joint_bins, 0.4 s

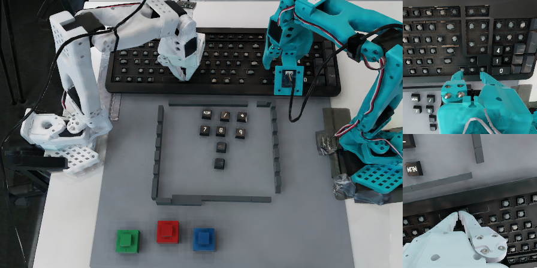R joints -42 13 16 62 129, -147 -92 24, 0 0 -100, -15 -99 0, 0. L joints 55 8 8 74 52, -156 84 56, -1 2 -100, -3 100 2, 25. Camera 228 -9 582, -42 -5 -91, -8 100 -1

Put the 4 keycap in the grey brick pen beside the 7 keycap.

128 128 128 128 128 0 152 131 134 119 153 58
